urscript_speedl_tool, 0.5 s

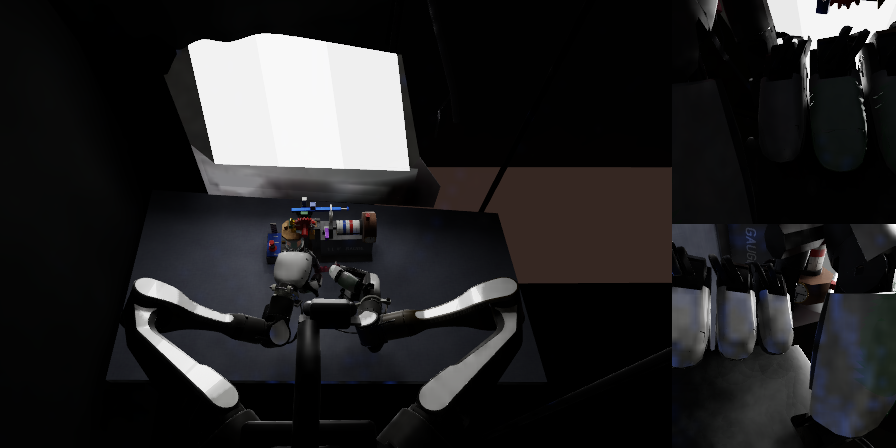R 15 971 522, -56 -20 80, -42 -77 -48, 14, tips 30 93 68, 32 53 72, 19 75 5, 35 73 -7, 50 72 -24. L -35 995 528, 82 42 39, -19 -44 88, 9, tips 38 -94 64, 37 -59 67, 19 -76 8, 34 -73 -5, 46 -74 -24. Camera 1137, 1 82 57, 100 -2 0

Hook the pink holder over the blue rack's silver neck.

speedl(in_tool([0.000, 0.001, 0.001, 0.00, 0.00, 0.00]), a=5) # right
rq_move(255) # right
set_thumb([0.000, 0.000, 0.000]) # right
set_index([0.000, 0.000, 0.000]) # right
set_middle([0.000, 0.000, 0.000]) # right
set_ring([0.000, 0.000, 0.000]) # right
set_little([0.000, 0.000, 0.000]) # right
speedl(in_tool([-0.001, 0.000, 0.000, 0.00, -0.01, 0.00]), a=5) # left
rq_move(198) # left
set_thumb([0.000, -0.004, 0.001]) # left
set_index([0.000, 0.000, 0.000]) # left
set_middle([0.000, 0.000, 0.000]) # left
set_ring([0.000, 0.000, 0.000]) # left
set_little([0.000, 0.000, 0.000]) # left
